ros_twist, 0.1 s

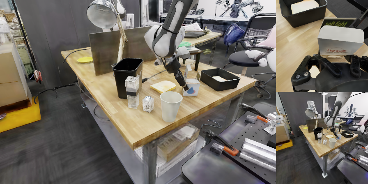R 475 -69 46, -39 -44 -81, -75 66 0, 74. Camera 9 565 444, 71 -49 -50, -58 -82 -3

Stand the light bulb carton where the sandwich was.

twist: {linear: {x: 0.080, y: -0.029, z: 0.085}, angular: {x: -0.01, y: 0.02, z: 0.64}}
gripper: {position: 0.034}
